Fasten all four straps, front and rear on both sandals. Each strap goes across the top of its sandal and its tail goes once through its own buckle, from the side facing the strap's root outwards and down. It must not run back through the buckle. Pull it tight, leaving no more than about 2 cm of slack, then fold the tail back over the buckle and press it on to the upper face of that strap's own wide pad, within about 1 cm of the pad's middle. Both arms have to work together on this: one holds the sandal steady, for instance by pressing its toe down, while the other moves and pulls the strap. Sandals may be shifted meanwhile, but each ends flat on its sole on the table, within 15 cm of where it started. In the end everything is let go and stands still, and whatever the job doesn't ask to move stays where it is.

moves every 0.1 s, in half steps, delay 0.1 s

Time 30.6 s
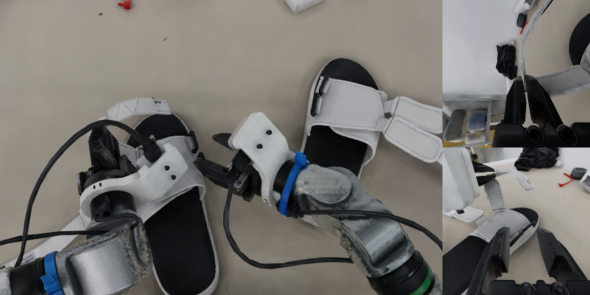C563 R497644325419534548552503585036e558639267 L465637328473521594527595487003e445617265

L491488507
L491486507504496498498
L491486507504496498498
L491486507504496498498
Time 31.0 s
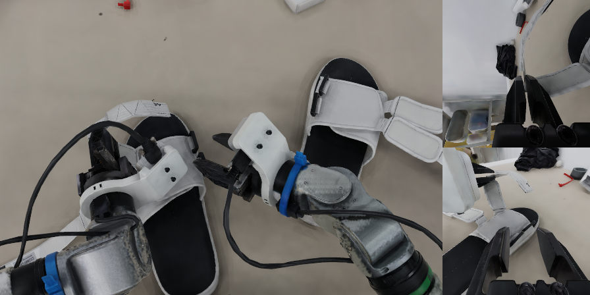C563 R497644325419534548552503585036e558639267 L465637328473521594527595486003e445617265

L493486505506496501498
L496488504
L496492502
hold
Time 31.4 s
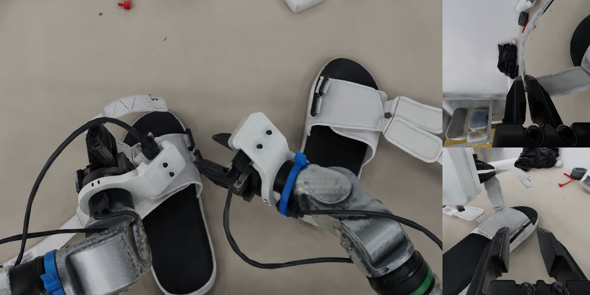C563 R497644325419534548552503585036e558639267 L464636329472520594527595488003e445617265

hold
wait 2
R530500497 L500500500500502500514
R561498496502500498500 L500500500500502500508
R557496495 L504502500
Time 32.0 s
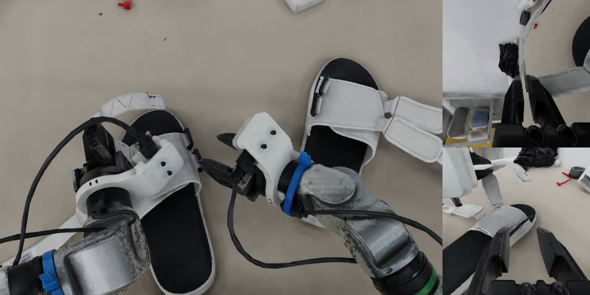C563 R501645325420535549553502585036e559639266 L463635329471518594527596490009e445617265

R526492497 L510504501500508498505
R506494497 L512502503502514498506
R504498498 L517498508504526498500
L523496510506534499500
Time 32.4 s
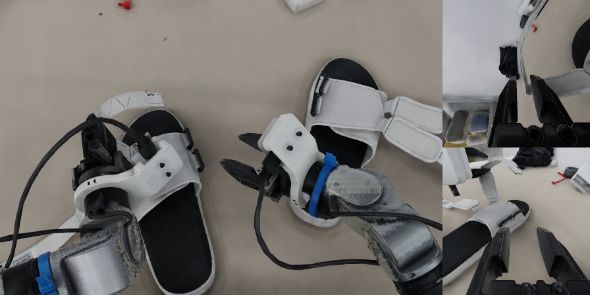C563 R505644325420534549553501585036e563638264 L464635329476517596527596489016e443615264

L527496511508542497500
L531498509508544497500
L529498509508544497500
L527498511508540497500
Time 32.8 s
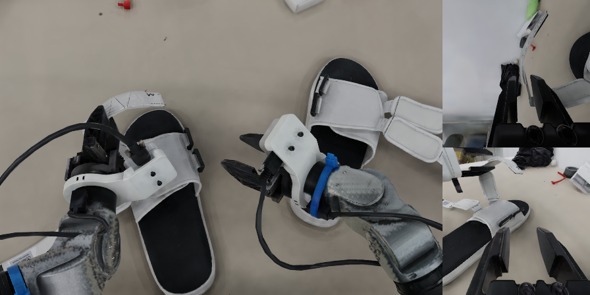C563 R506644325420534549553502585036e563638264 L467633331499512599525596488016e439611260

L521498508506532497500
L514504503504524498500
L506504501500514500492
L500504500500506500492
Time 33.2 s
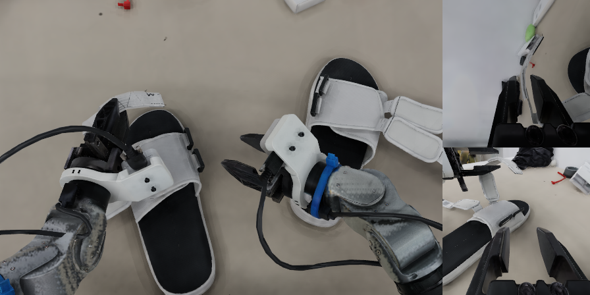C563 R506644325420534549553502585036e563638264 L471632333518507598525596488014e437610258

L494506499498500500488
L494504501498498500492
L494506499
L494506499
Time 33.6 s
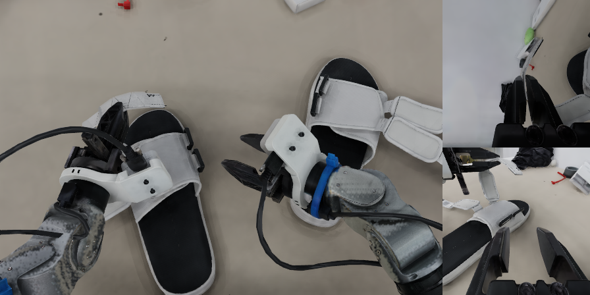C563 R506644325420534549553502585036e564638264 L471632333520507598524596488003e437610257

L494504499
L496506500498502502498
L500508500498504504498
L504514496497514510498
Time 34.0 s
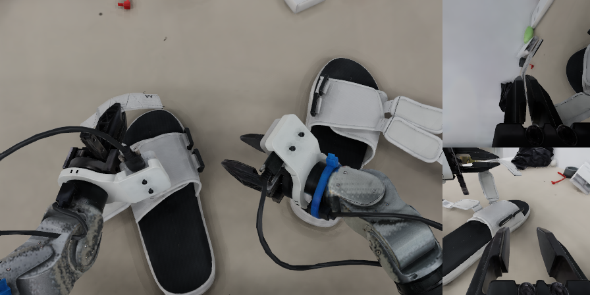C563 R506644325420534549553502585036e564638264 L470633333519508598524596487003e437610257

L509520495494520518498
L511524493494526522498
L513524493494526520498
L511520493494522518498
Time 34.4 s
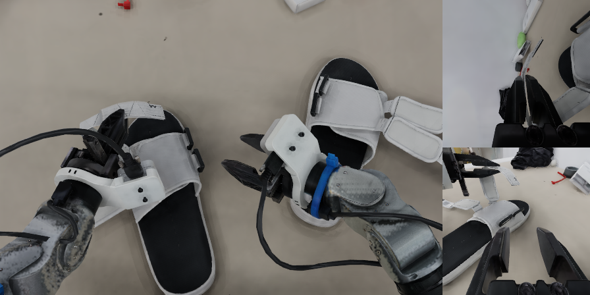C563 R506644325420534549553502585036e564638264 L471636332529514595513597482003e436609257

L509512495497514512498
L506510497497512512498
L506514497497514512498
L507516495495518514498
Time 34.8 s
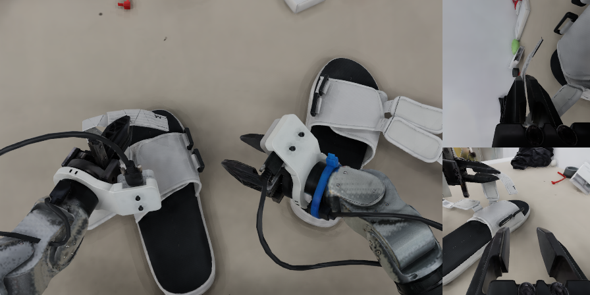C563 R506644325420534549553502585036e564638264 L473639331537518591504598479003e436608256

L507516495495518514498
L506510497497512510498
L504504498500506504498
L504502498
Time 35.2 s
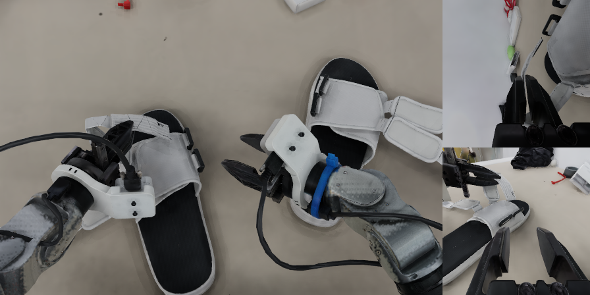C563 R506644325420534549553502585036e564638264 L473641331542523588496597477003e436608257

L504500498
hold
hold
hold
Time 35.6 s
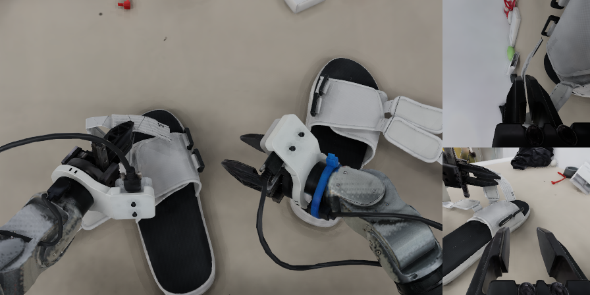C563 R506644325420534549553502585036e564638264 L473641331543523587496597477003e436608257

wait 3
L506506499500490498498
L512510497500482496498
L513514495501478494498
L511512495501478494498
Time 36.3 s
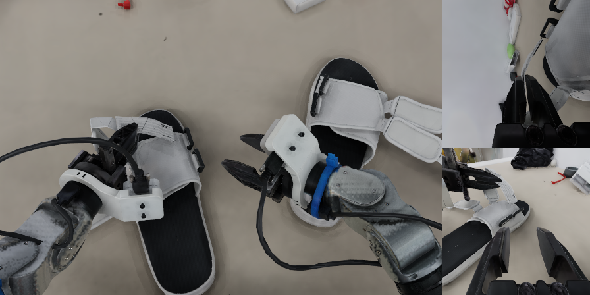C563 R506644325420534549553502585036e564638264 L475642330538522590497597477003e437609257

L509512495500482496498
L509512495500484496498
L509512495500484496498
L511512493501484494498
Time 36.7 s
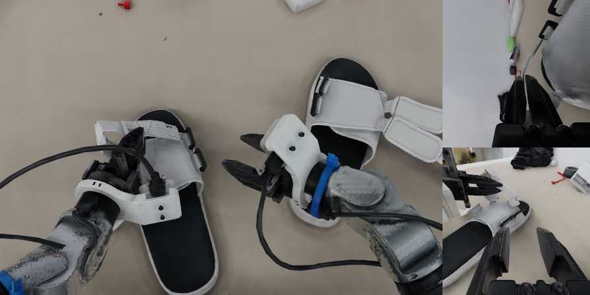C563 R506644325420534549553502585036e564638264 L476644330528520594502598479003e438612259

L507510495498488496498
L502506496498494498498
L500504496
L502504496
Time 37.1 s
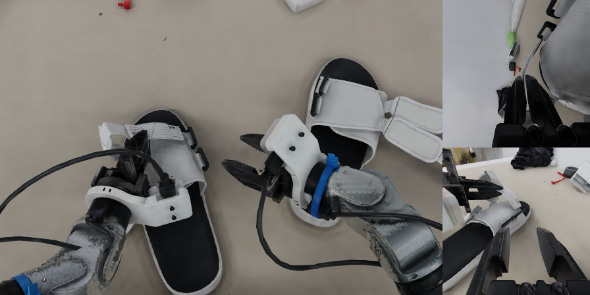C563 R506644325420534549553502585036e564638264 L477645330523519596505598479003e440614260

L502504496
L502504496
L502504496
L502504498
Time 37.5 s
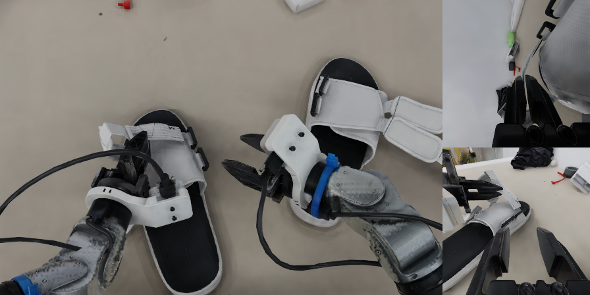C563 R506644325420534549553502585036e564638264 L477645329522519596505598479003e440614260

hold
hold
hold
hold
hold
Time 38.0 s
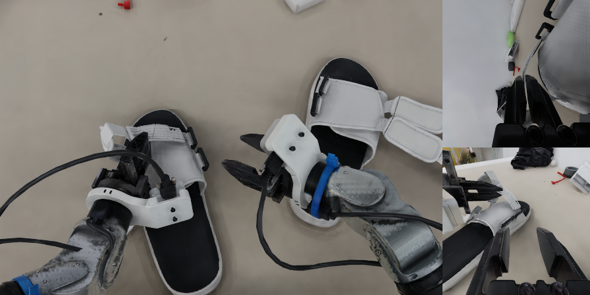C563 R506644325420534549553502585036e564638264 L477645329523520595505598479003e440615260

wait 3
L502498498
L504496496
L508500497
L512500499
L514502501
L514504501
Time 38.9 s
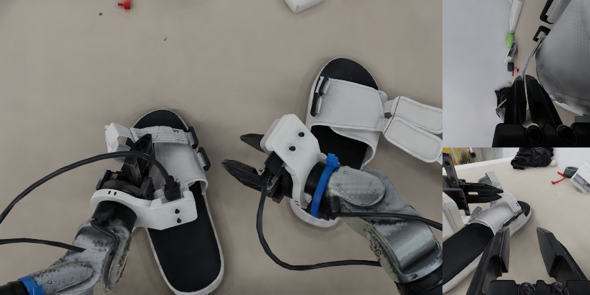C563 R506644325420534549553502585036e564638264 L479646329522520595505597478003e440615260

L514506503
L512506503
L512508503
L512508501
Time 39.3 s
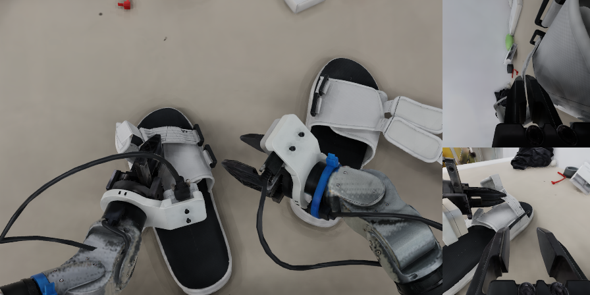C563 R506644325420534549553502585036e564638264 L482647329523520595506597478003e442617262

L506506501
hold
hold
hold
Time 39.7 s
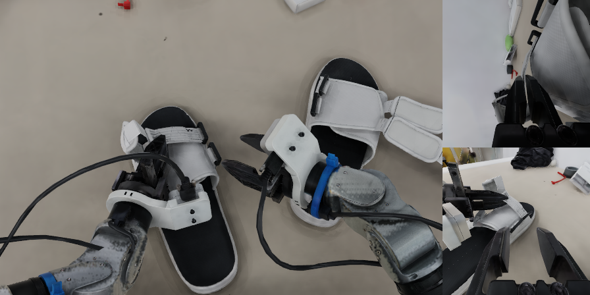C563 R506644325420534549553502585036e564638264 L483648329523520595506597479003e443618263

hold
L502496502493498505498
L504490504489494509498
L504486504485490511498
L503482506487490511498
L501480506487490511498
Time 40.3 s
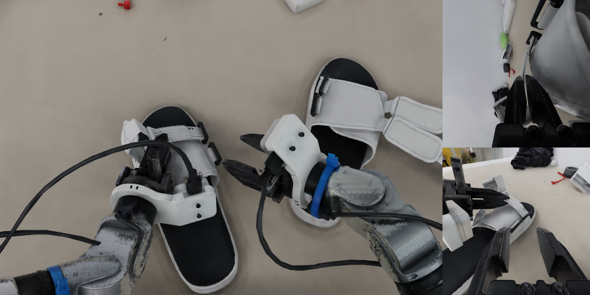C563 R506644325420534549553502585036e564638264 L484647330518528594501596471002e444616265

L499480508487490511498
L499484506491492507498
L500488504
L500490502
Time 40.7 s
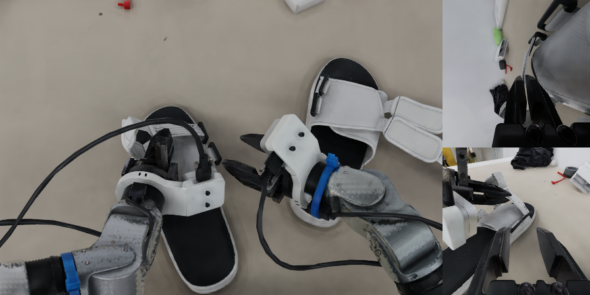C563 R506644325420534549553502585036e564638264 L484645331512536592497593464002e447613268

L500490502
L502488504
L502488504
L500490504
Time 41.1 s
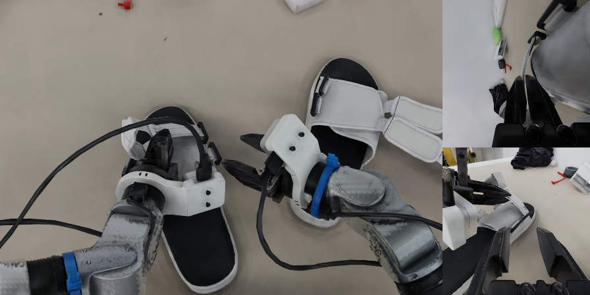C563 R506644325420534549553502585036e564638264 L484645331512537592497593463002e447613268

L500494502
L500496502
L498496502
hold
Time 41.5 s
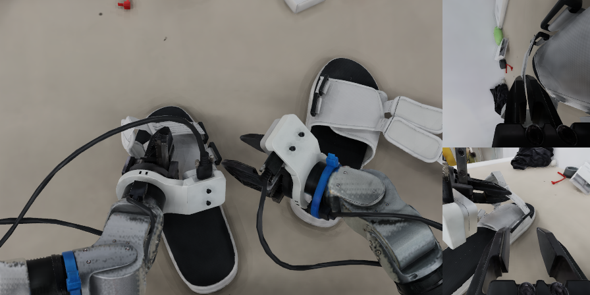C563 R506644325420534549553502585036e564638264 L484644331512536592498593464002e447613268

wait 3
L498504498
L496508496
L500510496
L504514496
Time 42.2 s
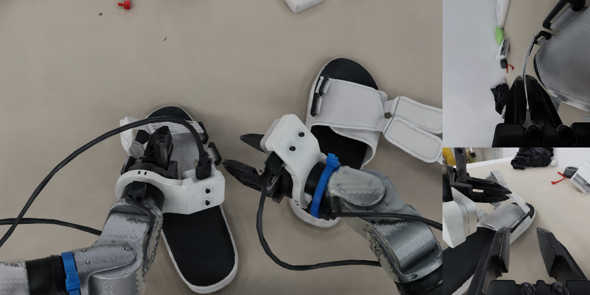C563 R506644325420534549553502585036e564638264 L484644331512535593498594465002e447613268

L510516499
L510516501
L512516501
L512518499
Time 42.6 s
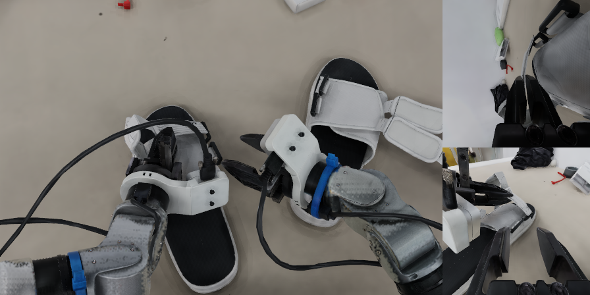C563 R506644325420534549553502585036e564638264 L485645331512535593498594465002e448614269

L508516499
L504512498
L502510496
L502510496
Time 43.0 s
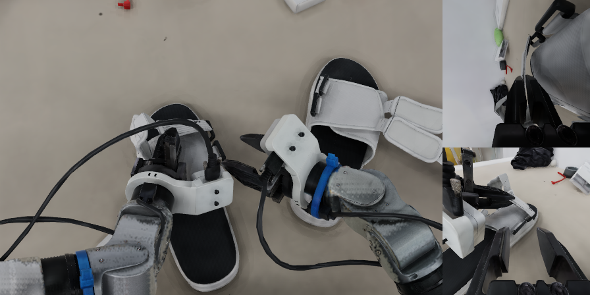C563 R506644325420534549553502585036e564638264 L486646332511535593498594465002e449615269

L502508496
L502508496
L502508496
L502506496
L502504498
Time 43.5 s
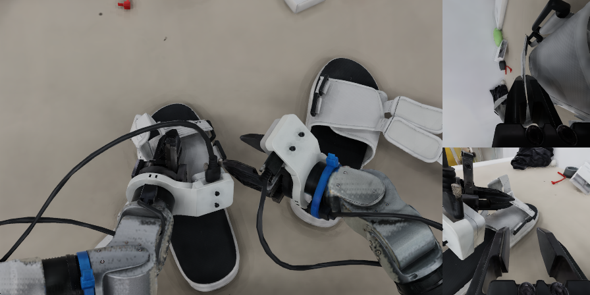C563 R506644325420534549553502585036e564638264 L487647331511535593498594465002e449615269

hold
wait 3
L500494500
L498490502
L496484502
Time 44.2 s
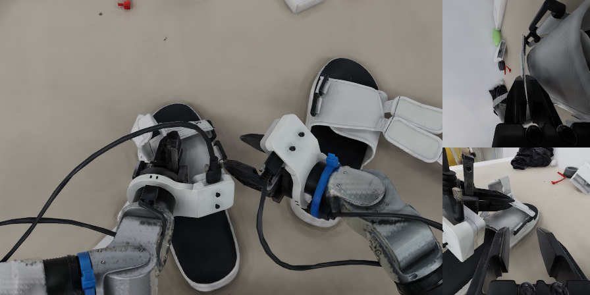C563 R506644325420534549553502585036e564638264 L487647331512536593497593464002e449615269

L496480502
L496476504
L494476503
L492482503
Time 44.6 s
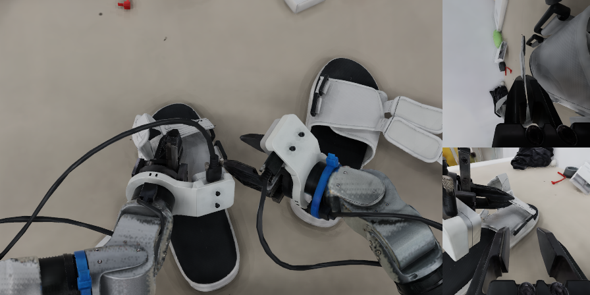C563 R506644325420534549553502585036e564638264 L487645331513537592497593464002e449614269

L494488503
L494492503
L494492503
L494492503
L494492503
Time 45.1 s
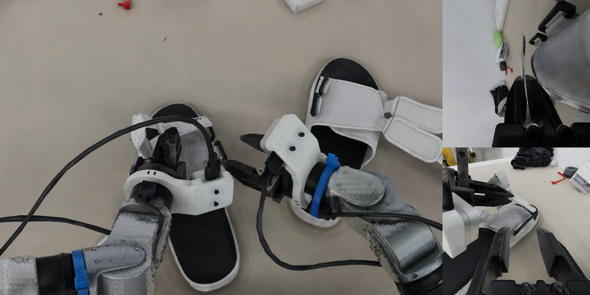C563 R506644325420534549553502585036e564638264 L487644331512537592497593464002e448613269

L496492504
L498494502
hold
hold
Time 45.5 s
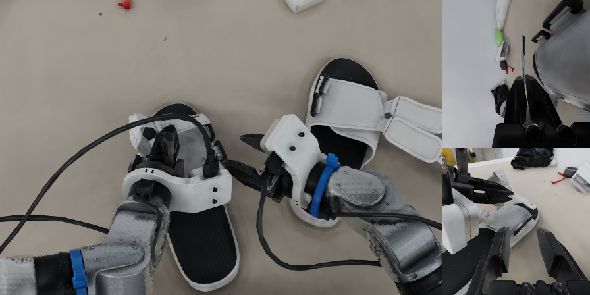C563 R506644325420534549553502585036e564638264 L486644331512536593498593464002e448613269

hold
hold
L498498500503506508498
L494498497504512518498
L494500497506516525498
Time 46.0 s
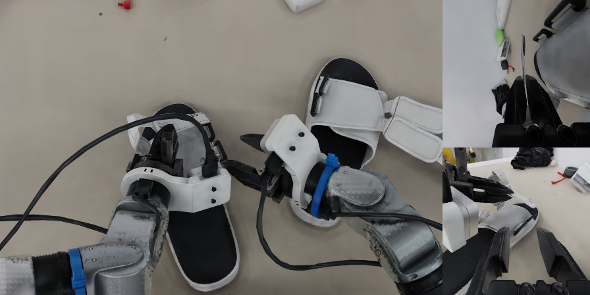C563 R506644325420534549553502585036e564638264 L486643331512535593495594465002e448612269

L496504496505516527498
L498506496505516527498
L498508496505516529498
L500510496505516529498
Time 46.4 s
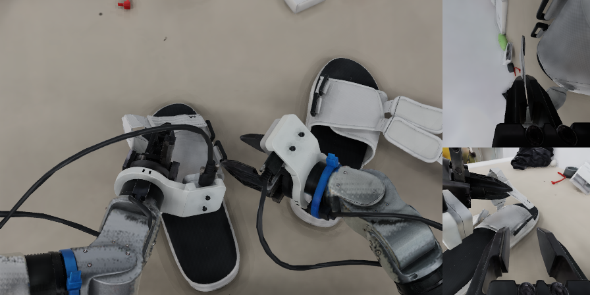C563 R506644325420534549553502585036e564638264 L485642331516533593478593470002e447608269

L502510496503516528498
L502510498503516526498
L504512498505516527498
L502512498502510518498
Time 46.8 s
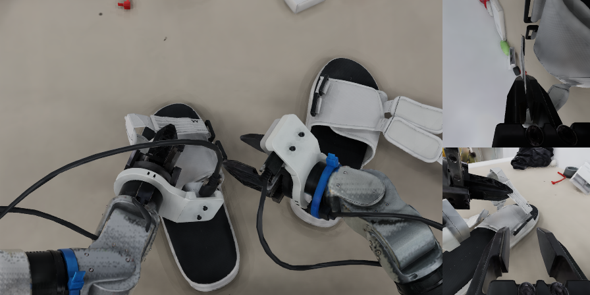C563 R506644325420534549553502585036e564638264 L486643331520533592461589476002e448605270

L498508500501504510498
L498506500
L498506500
L498506500
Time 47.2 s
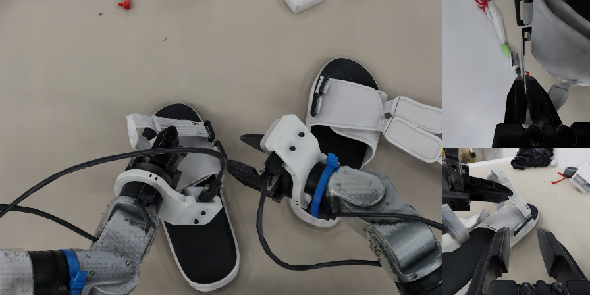C563 R506644325420534549553502585036e564638264 L487643330521533592456587479002e448604270

L498506500
L500504500
hold
hold
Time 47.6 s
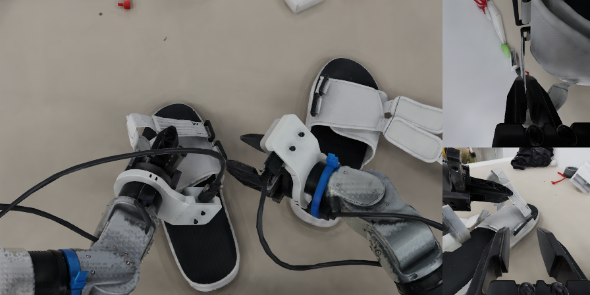C563 R506644325420534549553502585036e564638264 L487644330521533592455587479002e448604270

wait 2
L500504502
L498506502
L502506502
L506504503
L510506503
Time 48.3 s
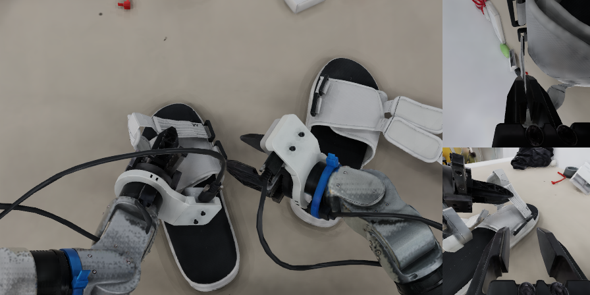C563 R506644325420534549553502585036e564638264 L487645331521534592455586478002e449605270

L510506503
L512504503
L512502505
L512504505
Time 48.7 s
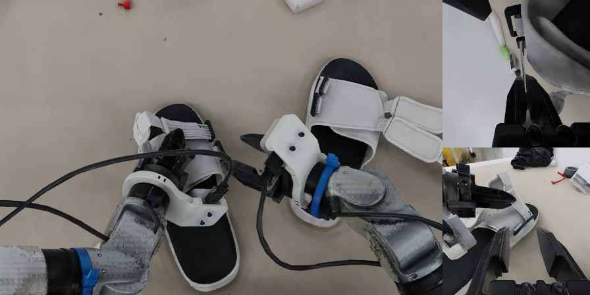C563 R506644325420534549553502585036e564638264 L489646331521534592454586479002e450606271

L510506503
L504504502
hold
hold
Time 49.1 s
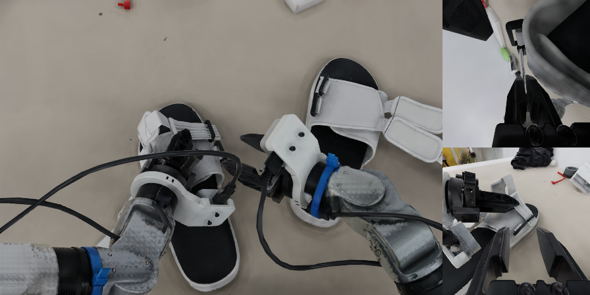C563 R506644325420534549553502585036e564638264 L491647331521534592454586479002e452608272

hold
hold
R502502504487514511500 L499502506498498500498
R501506506474528522500 L501506512494498499498
R503508508465536529500 L503508514494496499498
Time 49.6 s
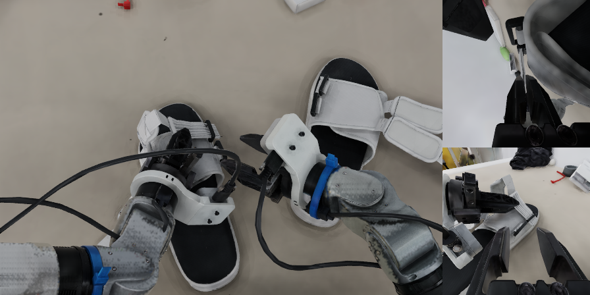C563 R506644325421533551556507582036e562639263 L491648332520534592455586478002e452608273

R507508509463538531500 L503506514494496499498
R507508511463538531500 L503506512494496499498
R507508509463538529500 L503510510492498499498
R505508507465536529500 L507510509494498499498
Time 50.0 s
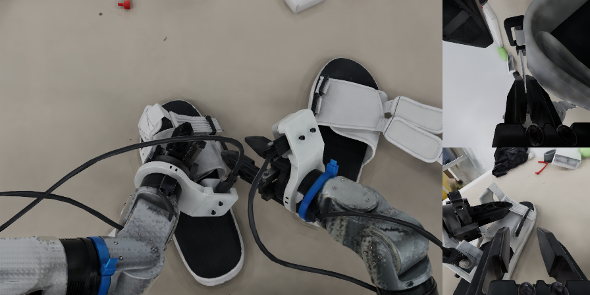C563 R507646327429531563570536562036e555644261 L491648335519536591456586475002e454608274

R504508502476522518500 L508510503
R502504498489508507500 L504508498
R496502496 L502508496
R491500493 L502508496
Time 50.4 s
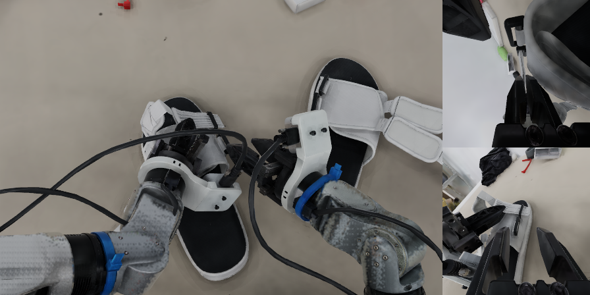C563 R509647328435533568574550546036e549646260 L492648336518536591456586475002e455608274

R489500493 L502508496
R489500493 L502508496
R490500495 L502508496
R492500495 L502506498
R494500497 L502506498
